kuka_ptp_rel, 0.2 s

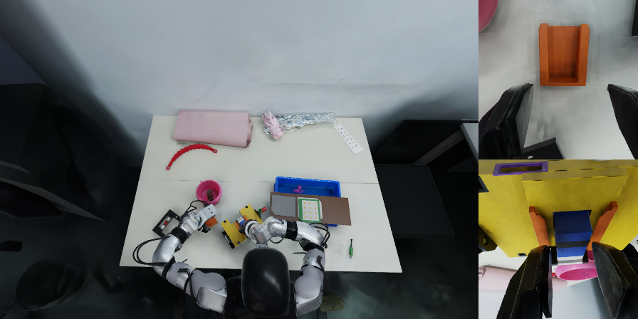R joints -76 -28 59 -14 -47 -43 78, 247 47 142, 37 31 -88, -59 81 4, 34. L joints -55 75 -60 -1 -43 46 -37, 267 224 54, 14 -22 -97, -81 -59 1, 61. Camera 15 51 1146, 47 3 -88, 4 -100 -1

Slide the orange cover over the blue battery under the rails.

R: PTP_REL {A1 -1.09, A2 -0.89, A3 0.43, A4 -0.80, A5 1.31, A6 0.51, A7 -0.13}
R: GRIP(34.5)
L: PTP_REL {A1 0.30, A2 -2.17, A3 -0.51, A4 1.80, A5 0.65, A6 -0.49, A7 0.81}
L: GRIP(63.7)
